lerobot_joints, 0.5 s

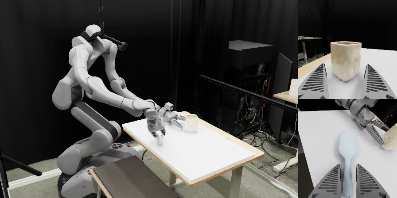R joints 4 -47 -70 -61 12 26 66, 535 -143 46, 0 61 -79, 90 34 26, 47. L joints 49 3 5 -65 -1 -18 -16, 667 89 40, 92 -37 -12, -37 -93 0, 119. Camera 999 -1681 880, -31 89 -34, 94 33 0
{"right_j1.pos": 3.9, "right_j2.pos": -47.3, "right_j3.pos": -70.3, "right_j4.pos": -61.1, "right_j5.pos": 11.5, "right_j6.pos": 25.8, "right_j7.pos": 66.0, "right_grip.pos": 39, "left_j1.pos": 49.4, "left_j2.pos": 2.7, "left_j3.pos": 5.4, "left_j4.pos": -64.9, "left_j5.pos": -0.7, "left_j6.pos": -18.2, "left_j7.pos": -16.2, "left_grip.pos": 99}

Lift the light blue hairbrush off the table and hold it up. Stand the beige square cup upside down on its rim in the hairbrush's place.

{"right_j1.pos": 4.9, "right_j2.pos": -45.9, "right_j3.pos": -73.9, "right_j4.pos": -59.6, "right_j5.pos": 12.0, "right_j6.pos": 26.2, "right_j7.pos": 63.8, "right_grip.pos": 40, "left_j1.pos": 45.2, "left_j2.pos": 1.9, "left_j3.pos": 5.8, "left_j4.pos": -58.5, "left_j5.pos": -0.3, "left_j6.pos": -20.5, "left_j7.pos": -15.7, "left_grip.pos": 99}
